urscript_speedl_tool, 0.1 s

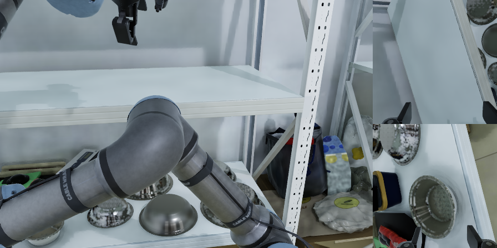R -494 642 761, 8 74 66, -9 67 -74, 59. L -106 58 725, 3 64 77, -20 76 -62, 88. Camera 753, 0 37 93, 100 0 0

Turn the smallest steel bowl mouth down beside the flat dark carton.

speedl(in_tool([0.000, 0.028, 0.047, 0.00, 0.00, 0.00]), a=5) # right
rq_move(155) # right
speedl(in_tool([0.000, 0.000, 0.000, 0.00, 0.00, 0.00]), a=5) # left
rq_move(0) # left
